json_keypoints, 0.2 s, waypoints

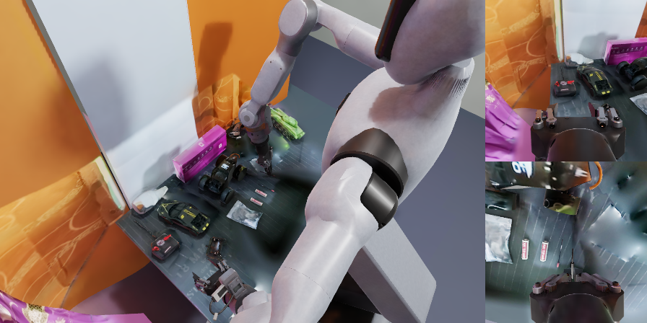R 337 -151 63, -30 -1 -95, 20 -98 -6, 6. L 304 327 172, 79 -22 -58, -26 -96 0, 60. Camera -11 598 1203, 33 -52 -79, -84 -54 0
{"right": {"points": [373.0, -150.5, 177.1, 334.0, -138.5, 63.5, 339.2, -163.9, 62.0]}, "left": {"points": [209.7, 353.0, 241.7, 293.6, 288.6, 172.5, 314.5, 365.3, 172.1]}}

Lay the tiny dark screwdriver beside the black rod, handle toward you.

{"right": {"points": [361.7, -154.7, 147.8, 323.4, -146.2, 33.9, 324.3, -166.2, 33.9]}, "left": {"points": [209.8, 352.8, 241.7, 293.8, 288.4, 172.4, 314.7, 365.4, 172.1]}}
